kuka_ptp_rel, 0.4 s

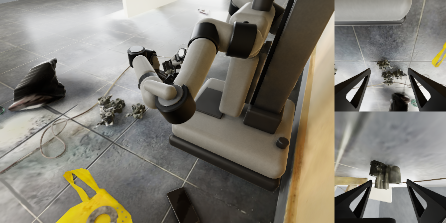R joints -20 28 -23 -59 -111 -12 -37, 551 -385 52, 50 -42 -76, 63 77 -2, 84. L joints -4 73 -7 -142 -24 -50 -91, 309 173 272, 2 -2 -100, 1 100 -2, 89. Camera -100 738 782, 38 -64 -67, -86 -51 -1

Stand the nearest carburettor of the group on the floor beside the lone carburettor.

R: PTP_REL {A1 -0.43, A2 -0.49, A3 0.31, A4 0.93, A5 -0.38, A6 -0.58, A7 0.25}
R: GRIP(89.9)
